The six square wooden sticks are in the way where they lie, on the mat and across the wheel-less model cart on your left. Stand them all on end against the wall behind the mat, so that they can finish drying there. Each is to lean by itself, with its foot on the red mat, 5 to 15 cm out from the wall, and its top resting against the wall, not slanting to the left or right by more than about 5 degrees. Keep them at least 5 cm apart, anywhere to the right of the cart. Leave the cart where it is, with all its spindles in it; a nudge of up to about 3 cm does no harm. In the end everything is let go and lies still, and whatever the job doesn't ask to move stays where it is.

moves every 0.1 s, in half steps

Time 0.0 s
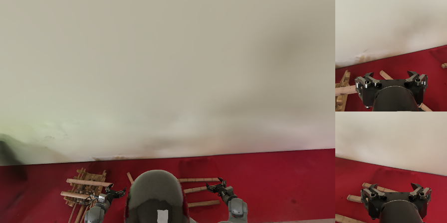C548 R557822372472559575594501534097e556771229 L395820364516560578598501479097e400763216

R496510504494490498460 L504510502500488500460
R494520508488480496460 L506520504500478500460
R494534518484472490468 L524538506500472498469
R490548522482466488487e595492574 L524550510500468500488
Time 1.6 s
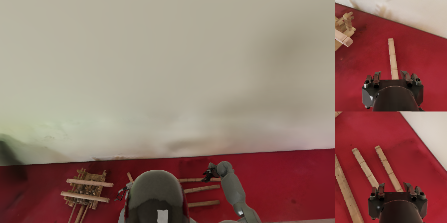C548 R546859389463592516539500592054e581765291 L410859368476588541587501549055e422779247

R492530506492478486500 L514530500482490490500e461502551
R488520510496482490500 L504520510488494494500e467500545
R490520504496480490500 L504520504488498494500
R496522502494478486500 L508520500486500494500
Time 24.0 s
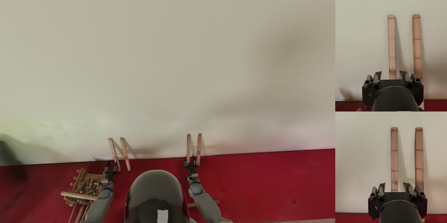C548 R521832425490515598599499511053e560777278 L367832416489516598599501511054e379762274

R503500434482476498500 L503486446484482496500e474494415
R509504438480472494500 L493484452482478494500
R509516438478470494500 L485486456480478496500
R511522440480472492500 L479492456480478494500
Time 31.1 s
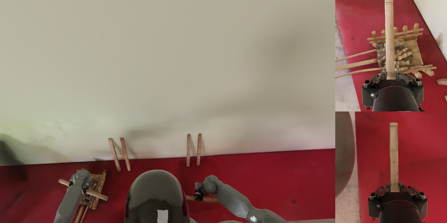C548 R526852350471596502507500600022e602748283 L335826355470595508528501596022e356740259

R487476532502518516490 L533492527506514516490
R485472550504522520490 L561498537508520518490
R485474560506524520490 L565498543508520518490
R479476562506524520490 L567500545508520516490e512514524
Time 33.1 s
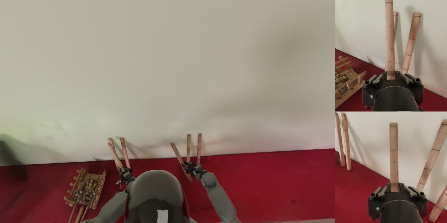C548 R506826409449551569580498560022e572773271 L391824400448547572581501558022e379762275

R479486554518528516490 L555508545516522510490
R481494548518530514490 L551510547518522510490
R483496548518530512490 L549512549518524510490
R479502544518530512490 L545518549516526508490
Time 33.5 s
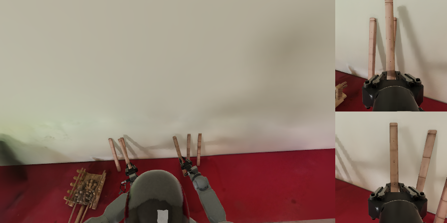C548 R503824418460538583590498544022e560778270 L401825409457535584589500545022e383764278

R483502544520530510490 L541520549516526508490e524512512
R483508540520530510490e447508525 L535524549518528508490e526512513
R485514538518530510490e455504537 L531528547518530504490
R483524534518528504490 L515532544516530506490
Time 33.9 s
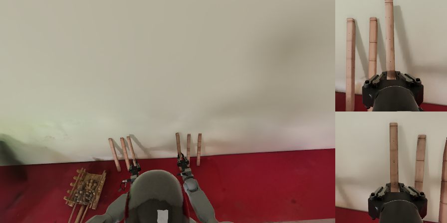C548 R502824429481519596598498520022e548780275 L410829420479519596598499522022e388766282

R483526528516524504490 L509534538516526506490
R484524516508516504490e473496541 L504528524510516504490
R490524514504512502490e495492544 L500526516504510502490
R492520516504506498490 L502520518504508500490e532512511
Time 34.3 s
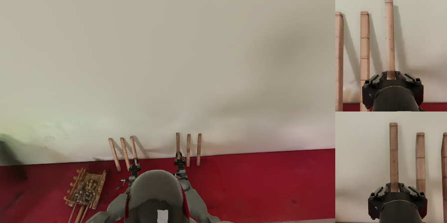C548 R500827433492511599600499508022e541779284 L412835426491512599600500509022e393767286

R496524514502506498490 L502518518502506500490e536514509
R496516508 L496514510
R494512506e509492528 L494512506
R496512506e517490530 L500508510
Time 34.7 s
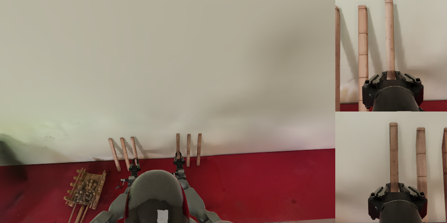C548 R500830435494511599600500506022e539778289 L411838427493512599600501507022e397769288

R496512506 L504506510
R500514500 L500506506
R502512500 L500506504
R498510500e510494518 L500506504e520508500
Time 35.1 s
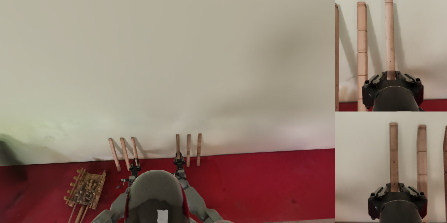C548 R500832436494511599600499506022e540777292 L412840428493512599600501507022e400769289

R496510500e512492520 L502504504e522508498
R498506498 L500506500
R502506498
hold
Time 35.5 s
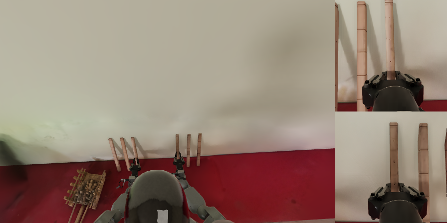C548 R499833436494511599600498506022e542776294 L412840429493512599600500507022e402770289

hold
hold
hold
R500498498500500502527 L502500498500502500528
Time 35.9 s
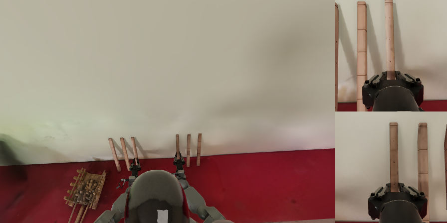C548 R499833436494511599600499506024e542776294 L412840429493511599600500507024e402770289

R500496498500500502527 L502498498500502500528
R500494484500500500523 L500494484500500500523
R505498468500500500508 L503492470500500500507
R505480448e555504463 L507474450
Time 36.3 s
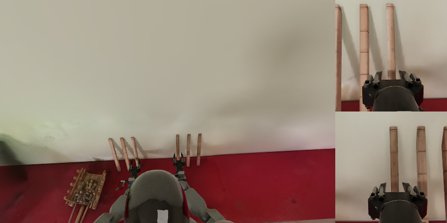C548 R500831432495510599600500505049e545777290 L411839424492512599600501508049e398770284

R505460438e573502453 L511454440e450502417
R499438438 L515432442e448496413
R501428442 L513418448
R501450468 L509440474
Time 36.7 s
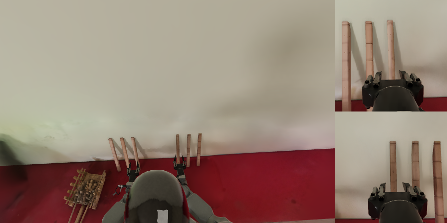C548 R500821421494511599600499506049e557777281 L411829413492513599600501508049e388769270

R498480488 L512474492
L508494500
R502504496
R502504498
R502504498
R502504498
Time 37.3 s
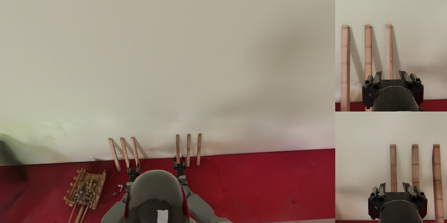C548 R500818420494510599600500506049e558777280 L413826413493512599600500507049e386768268

hold
hold
hold
hold
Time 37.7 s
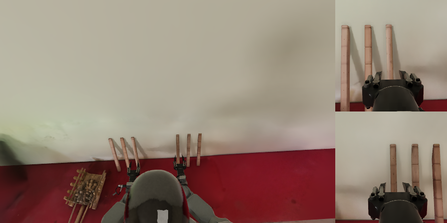C548 R500819420494510599600499506049e558777280 L413826413493512599600500507049e386768268

hold
hold
hold
hold
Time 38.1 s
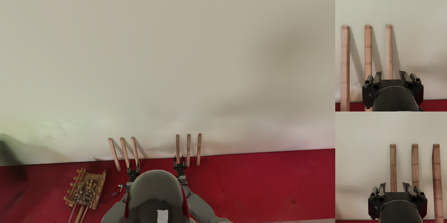C548 R500819420494510599600499506049e558777280 L413826413493512599600500507049e386768268

hold
hold
hold
hold
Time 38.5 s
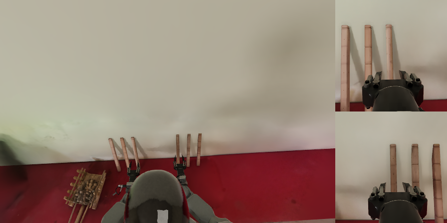C548 R500819420494510599600499506049e558777280 L413826413493512599600500507049e386768268

done
